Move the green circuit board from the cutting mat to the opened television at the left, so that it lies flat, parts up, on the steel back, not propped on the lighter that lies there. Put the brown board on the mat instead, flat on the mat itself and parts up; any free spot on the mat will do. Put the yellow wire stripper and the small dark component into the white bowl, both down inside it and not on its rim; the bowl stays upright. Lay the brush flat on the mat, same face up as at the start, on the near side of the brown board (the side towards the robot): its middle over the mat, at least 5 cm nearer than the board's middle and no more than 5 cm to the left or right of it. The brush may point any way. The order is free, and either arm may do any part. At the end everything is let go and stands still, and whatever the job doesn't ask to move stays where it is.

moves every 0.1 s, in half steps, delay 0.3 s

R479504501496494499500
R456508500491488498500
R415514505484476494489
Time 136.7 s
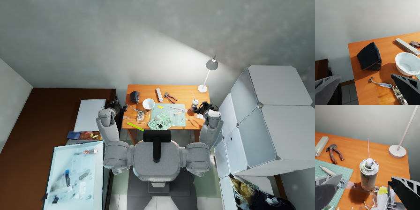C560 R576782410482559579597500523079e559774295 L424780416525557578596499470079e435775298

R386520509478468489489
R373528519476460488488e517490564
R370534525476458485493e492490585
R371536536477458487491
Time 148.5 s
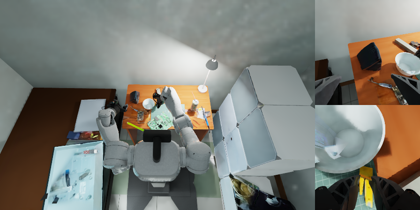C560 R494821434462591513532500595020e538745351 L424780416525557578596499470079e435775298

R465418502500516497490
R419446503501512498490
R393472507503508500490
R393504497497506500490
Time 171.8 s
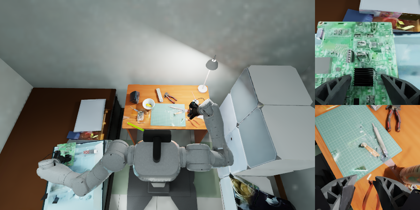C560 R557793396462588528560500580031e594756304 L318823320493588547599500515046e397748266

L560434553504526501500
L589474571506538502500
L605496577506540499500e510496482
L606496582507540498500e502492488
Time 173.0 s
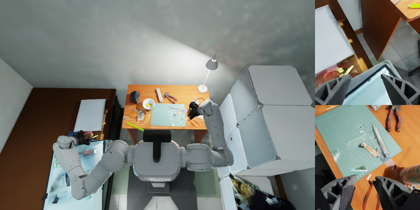C560 R557793396462588528560500580031e594756304 L369807358530583546584500445046e395744265

L624502545491566511494
L620502540491568514494e445446589
L617504532493566515493e448436597
L612506525495566519500
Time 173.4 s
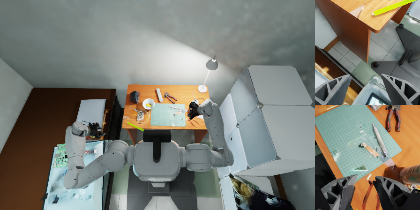C560 R557793396462588528560500580031e594756304 L393807369541588525552500414045e386737277

L610506524496566520495
L608502527499566520500
L615502533502568517495
L626500539506566515500
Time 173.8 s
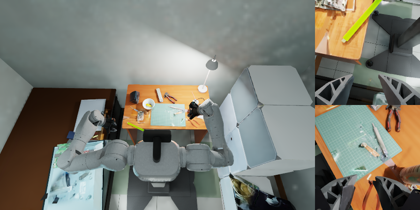C560 R557793396462588528560500580031e594756304 L416809374535594502507500400037e380732297

L608520532505550512500e547540588
L592540527505538507500e541522573
L548546514501520506500
L529536506499506502500
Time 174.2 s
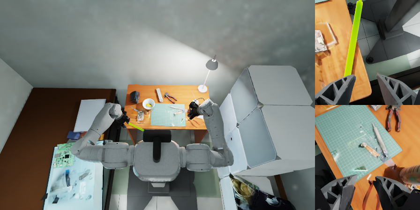C560 R557793396462588528560500580031e594756304 L439811381522597492463500407033e388742314

L507520504
L503506500e495490506
L497500500e491486505
L493502499
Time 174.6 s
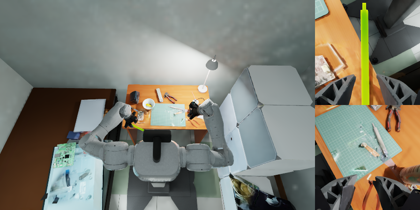C560 R557793396462588528560500580031e594756304 L446818383519598490455500411033e392745322

L497502497
hold
hold
hold
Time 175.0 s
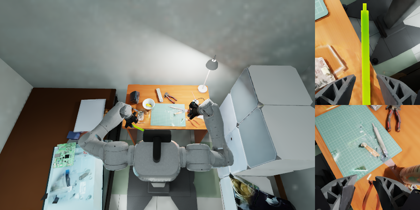C560 R557793396462588528560500580031e594756304 L446819383519598490454500411033e392744323

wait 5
L500504503500500500495
L500508503500498500495
L503512503
L504514501500496500500e494484511
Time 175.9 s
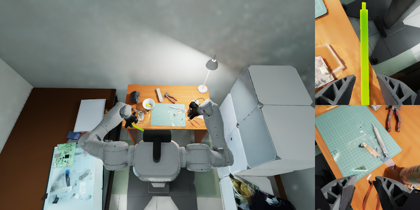C560 R557793396462588528560500580031e594756304 L446819383519598490455500411031e392744323

L503516500e491480511
L492508501
L497506500
L499508502
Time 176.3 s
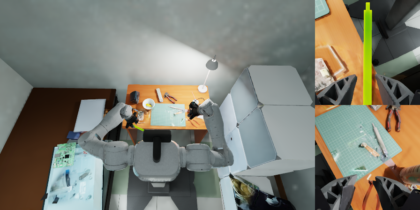C560 R557793396462588528560500580031e594756304 L447821383519598491457500410028e392743324

L497512500e496488507
L500512500e495486509
L494512501
L497512500
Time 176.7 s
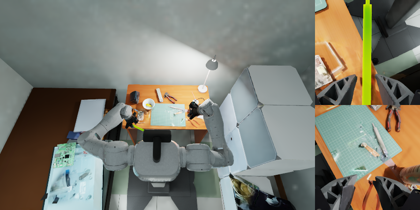C560 R557793396462588528560500580031e594756304 L447822383520598491457500410028e391742325

L500500500
hold
hold
hold
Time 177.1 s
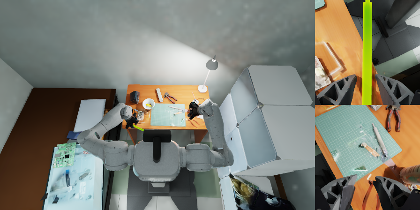C560 R557793396462588528560500580031e594756304 L446823383519598491457500410028e391740325

L500500500500500500472
L500500500500500500472
L500500500500500500486
L500500500500500500488
L500500500500500500488
L500500500500500500488
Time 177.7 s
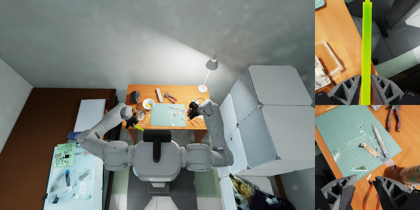C560 R557793396462588528560500580031e594756304 L446823383519598491457500410013e391740325

L500478500
L503458500
L543440514503482500490
L583436525501462498490
L622456525503466497490e542512553
L630480525501472498490e559516564
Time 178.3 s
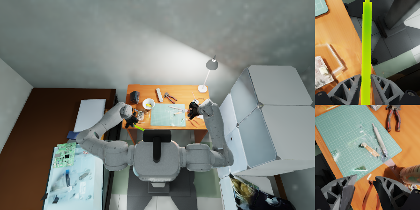C560 R557793396462588528560500580031e594756304 L448817384518598492464499407013e392740328

L635498516500480500490
L634506517501482498490
L630514512501484498490
L625518512500486500490
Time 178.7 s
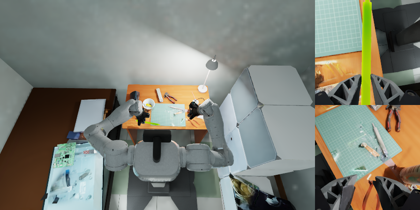C560 R557793396462588528560500580031e594756304 L474811389520598497486500401013e403744337

L591534506500492500490e575518528
L557548503
L520546501
L510534498
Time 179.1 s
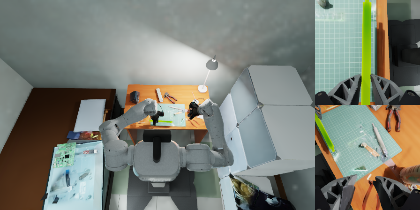C560 R557793396462588528560500580031e594756304 L500815391522598500496501400013e419750345

L500518500
L501506498
hold
hold
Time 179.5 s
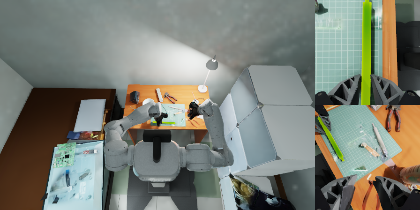C560 R557793396462588528560500580031e594756304 L502822391521598500497500400013e424752346

L500504500
L500506500
L500504500500498500514
L500502500500498500514
L500500500497500500510
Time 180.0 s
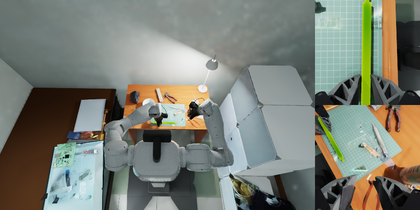C560 R557793396462588528560500580031e594756304 L502823391521598500497501400013e424752346

hold
hold
hold
L498480499
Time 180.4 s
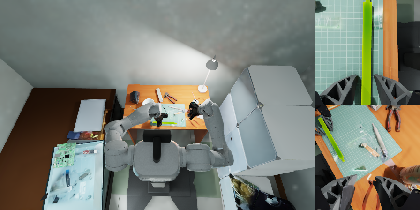C560 R557793396462588528560500580031e594756304 L502823391521598499497500400025e425752346

L498458499
L480430509503518500506
L462414515503536500506
L443438528503552503512
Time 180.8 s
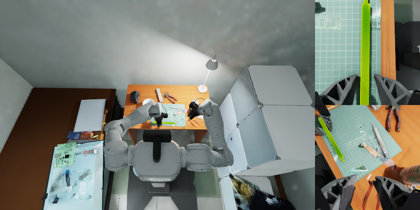C560 R557793396462588528560500580031e594756304 L502817390521598498494499400026e422748348

L437470529503564503509
L429488527500564503513e471440523
L430488528500562503509e477438522
L425488534505562504513
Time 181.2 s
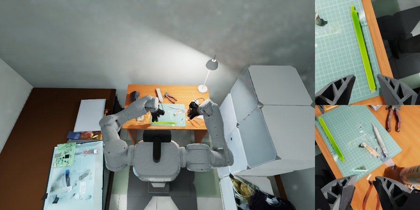C560 R557793396462588528560500580031e594756304 L493807394519598492459500409038e417740352

L429488529503564503509
L429488527502564504513
L431488526502562504509e491454514
L430494528502562501515e490452512
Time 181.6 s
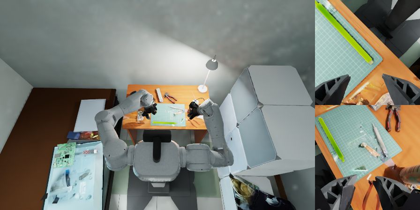C560 R557793396462588528560500580031e594756304 L479805398512598485420501440054e414730355

L422500532503564503511
L427530528503552503508
L436556525502538501500
L455556510499518502500e505500504
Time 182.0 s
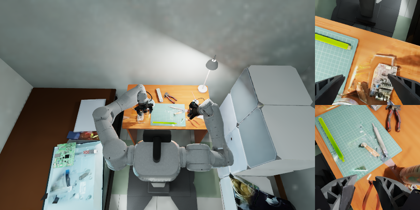C560 R557793396462588528560500580031e594756304 L466804403503598482401501486072e412725356

L479544503e508492506
L488518505
L493504502
L499498504
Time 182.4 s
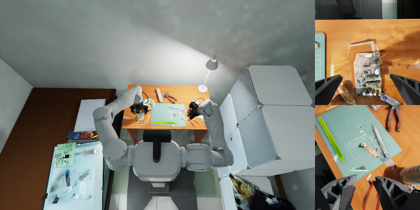C560 R557793396462588528560500580031e594756304 L457815406500598483400501503075e412725357

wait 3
L500502503
L502508504
L505510504
L503508503e509488508
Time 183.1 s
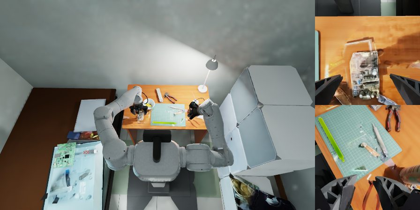C560 R557793396462588528560500580031e594756304 L456815407500599483400500503075e413724357

L503508503e510486510
L498508506
L501510506
L502508504
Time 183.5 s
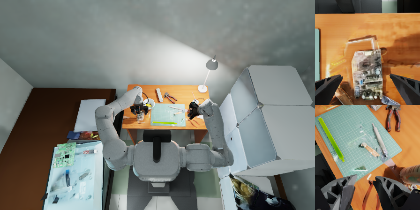C560 R557793396462588528560500580031e594756304 L457817407500598483400501503075e415724358

L500510500
L500512500
L501514498
L501514498e506494505
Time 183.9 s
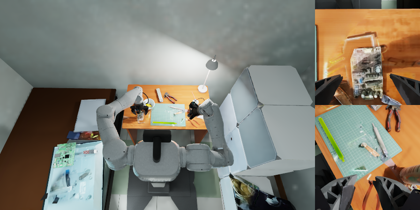C560 R557793396462588528560500580031e594756304 L457819408500599483400500503075e416724359

L501510498e506490505
L494508501
L497508500
L500510500
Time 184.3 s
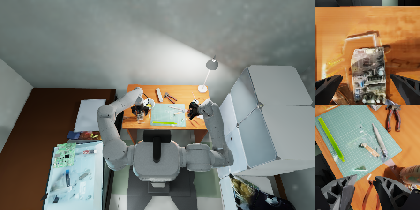C560 R557793396462588528560500580031e594756304 L458821408500598483400500503075e417724359

L500512500
L500512500
L500512497
L500512497e508494506
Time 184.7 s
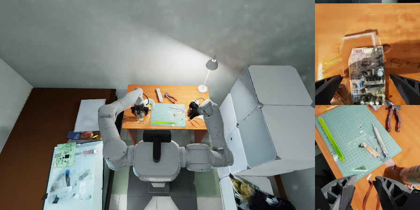C560 R557793396462588528560500580031e594756304 L457823408500599483400500503075e418724360

L500500500
L500500500500500500500
hold
hold
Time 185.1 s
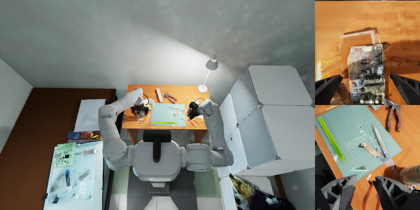C560 R557793396462588528560500580031e594756304 L457823409499599483400500503075e418724360

L497498500500500500460
L497498500500500500460
L499498502500500500460
L500498500500500500460
